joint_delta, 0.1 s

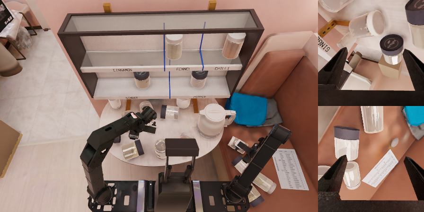R joints -41 123 -4 -63 11 -85, 220 -495 238, 46 -23 -86, 61 -62 49, 99. L joints -42 101 -79 52 29 60, 289 171 464, 47 22 -85, -88 23 -42, 98. Camera -173 23 1320, 57 1 -82, -1 -100 -3

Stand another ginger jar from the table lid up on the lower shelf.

R507573488492466464501 L500479554502453416501
